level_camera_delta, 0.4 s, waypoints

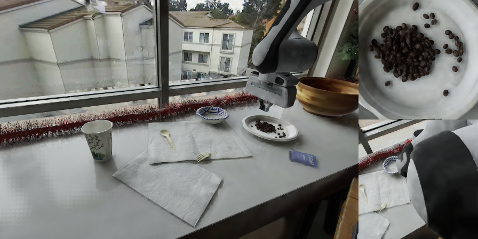R 342 290 678, 0 100 -1, 43 -1 -90, 7. Camera 405, 1 46 89, 100 -2 0

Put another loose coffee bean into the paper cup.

R367488532500448500495
